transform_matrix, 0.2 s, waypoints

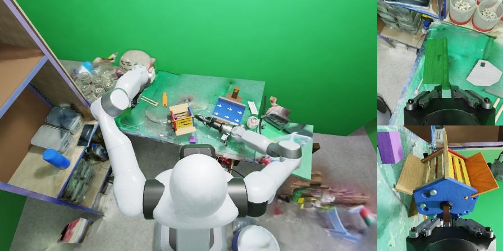R 564 -41 95, 47 88 0, 1 0 100, 12. L 616 359 135, -3 34 -94, 99 10 1, 17. Camera -128 30 1247, 48 -2 -88, -2 -100 1
right matrix: -0.884 0.006 0.467 0.564 0.467 0.000 0.884 -0.041 0.005 1.000 -0.003 0.095; gripper: 0.012
left matrix: -0.100 0.995 -0.025 0.616 0.934 0.102 0.342 0.359 0.343 0.010 -0.939 0.135; gripper: 0.017

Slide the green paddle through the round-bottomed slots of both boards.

right matrix: -0.884 0.006 0.467 0.564 0.467 -0.001 0.884 -0.041 0.005 1.000 -0.002 0.095; gripper: 0.000
left matrix: -0.203 0.977 -0.068 0.615 0.954 0.213 0.211 0.354 0.221 -0.022 -0.975 0.164; gripper: 0.003
